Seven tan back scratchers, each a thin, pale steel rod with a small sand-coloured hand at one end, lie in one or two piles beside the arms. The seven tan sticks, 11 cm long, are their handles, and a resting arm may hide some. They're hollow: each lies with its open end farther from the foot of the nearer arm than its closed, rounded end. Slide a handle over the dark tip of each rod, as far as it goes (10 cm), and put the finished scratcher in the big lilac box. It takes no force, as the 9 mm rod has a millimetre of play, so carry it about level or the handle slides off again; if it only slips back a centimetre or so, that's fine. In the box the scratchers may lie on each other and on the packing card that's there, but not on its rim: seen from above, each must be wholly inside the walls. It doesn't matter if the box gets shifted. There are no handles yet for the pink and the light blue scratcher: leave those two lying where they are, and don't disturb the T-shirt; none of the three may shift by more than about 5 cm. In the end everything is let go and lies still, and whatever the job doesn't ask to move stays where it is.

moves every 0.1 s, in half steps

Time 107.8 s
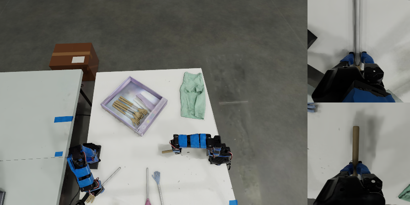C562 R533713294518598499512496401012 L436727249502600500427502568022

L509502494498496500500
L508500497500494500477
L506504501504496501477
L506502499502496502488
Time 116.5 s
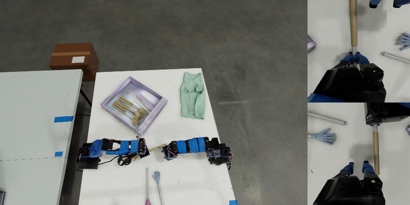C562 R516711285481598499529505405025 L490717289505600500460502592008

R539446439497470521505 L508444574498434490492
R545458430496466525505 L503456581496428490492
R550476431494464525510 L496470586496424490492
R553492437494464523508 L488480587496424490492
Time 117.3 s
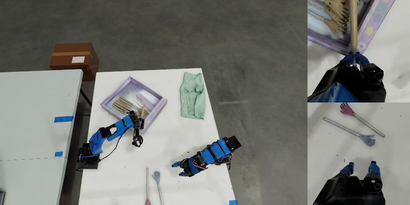C562 R530702266461590482560510420039 L485709322512599505401511505008

R503506504 L460498579497424492492
R503506504 L454498578497424492492
R503506504 L449498575498424490492
R503506504 L445498572498424490492
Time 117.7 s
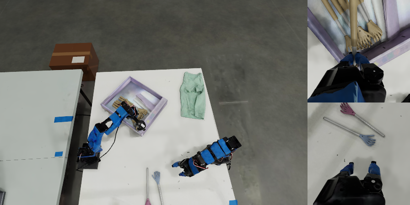C562 R530703266461590482560510421039 L476708338514598512415518451008

R503504504 L443498562497430492492
L444500556497434492492
L460502539497454494492
L474506527498472498492
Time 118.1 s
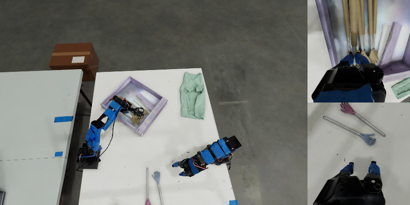C562 R531703266462591483560510421039 L466708348513598516441520422008

L487508510498486500492
L495504505
hold
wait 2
L495514497493498505492
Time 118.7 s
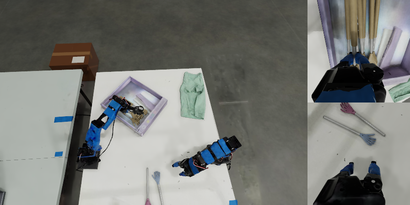C562 R531703266462591483560510421039 L465709349512598515444519420008

L495526493489498508492
L497538496491502508492
L500542502493504505492
L500528500495504505492
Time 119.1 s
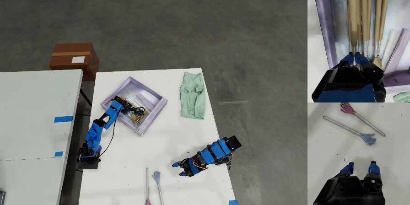C562 R531703266462591483560510421039 L465716348508599509443511418008

L498516498
L500502500502502500515
L500500500502500500515
L498498498500500500513
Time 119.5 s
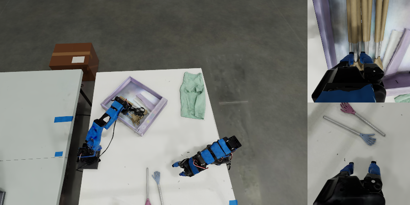C562 R531703266462591483560510421039 L465716349508599510443513419021

L497502496
L495498495
L495492497496502503500
L502470488500504500500
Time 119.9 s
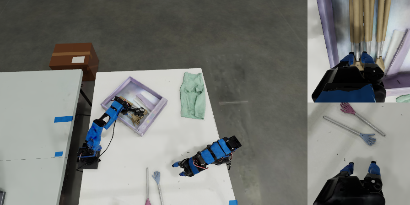C562 R531703266462591483560510421039 L464715348507599508443511419023

L507450479507508495500
L505444455518512487500
L503452433525518480500
L494464414528522475512
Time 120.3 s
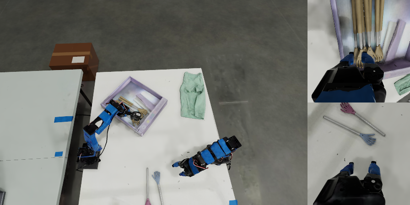C562 R531703266462591483560510421039 L464705340517597519439526425025

L488474403530526473512
L487490419523522478512
L490498439518518483506
L495500470507508493500
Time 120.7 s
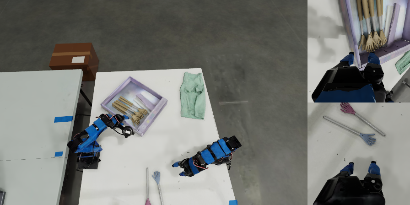C562 R531703266462591483560510421039 L462703327532590530436544437039

L501500492
L501502496
L501502496
L501502496
L501502496
L501502496
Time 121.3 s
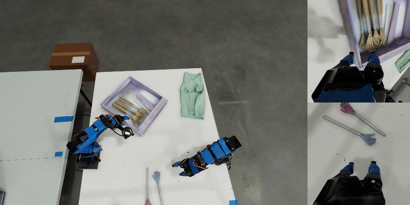C562 R531703266462591483560510421039 L462703327533590530435544438039

hold
hold
hold
hold
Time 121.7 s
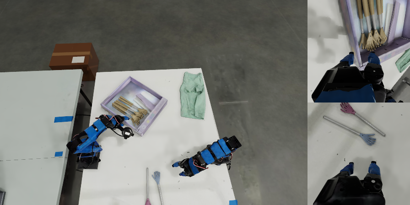C562 R531703266462591483560510421039 L462703326533590530435544438039

hold
hold
hold
hold
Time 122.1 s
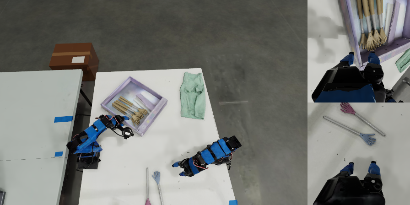C562 R531703266462591483560510421039 L462703326533590529435544438039

hold
hold
hold
hold
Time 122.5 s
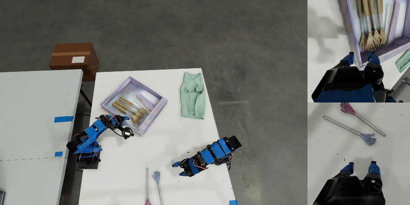C562 R531703266462591483560510421039 L462703326533590529435544438039

done
